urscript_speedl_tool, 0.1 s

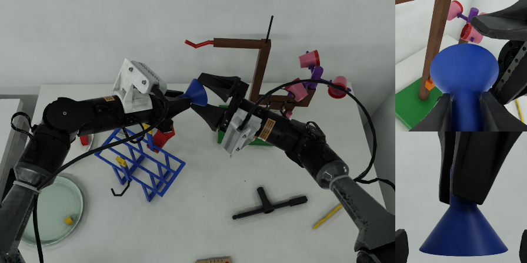R 8 560 407, -88 -13 46, 16 -99 3, 78. L -34 552 385, 82 37 44, 55 -27 -79, 19. Camera 912, 0 87 50, 100 0 0

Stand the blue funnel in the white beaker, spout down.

speedl(in_tool([0.000, 0.000, 0.000, 0.04, 0.00, -0.02]), a=5) # right
rq_move(32) # right
speedl(in_tool([0.000, 0.000, 0.000, 0.00, 0.00, 0.00]), a=5) # left
rq_move(239) # left
